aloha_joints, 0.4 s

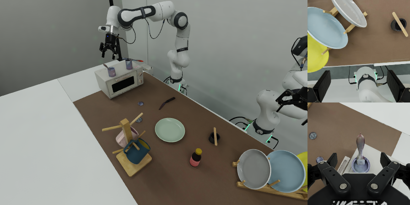R joints -7 -6 -18 -108 28 121 -62, 599 -585 348, 49 26 -84, 46 -89 -1, 87. L joints 1 -45 2 -129 0 86 10, 302 451 353, 0 -2 -100, -7 -100 2, 87. Camera 993 370 787, -49 -56 -66, -75 66 0
[0.012, -0.790, 0.034, -2.260, -0.001, 1.493, 0.180, 0.99, -0.127, -0.106, -0.307, -1.885, 0.495, 2.116, -1.081, 1.00]

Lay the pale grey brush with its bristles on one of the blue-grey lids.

[0.015, -0.803, 0.039, -2.274, 0.018, 1.495, 0.198, 0.99, -0.127, -0.104, -0.308, -1.887, 0.525, 2.133, -1.110, 1.00]
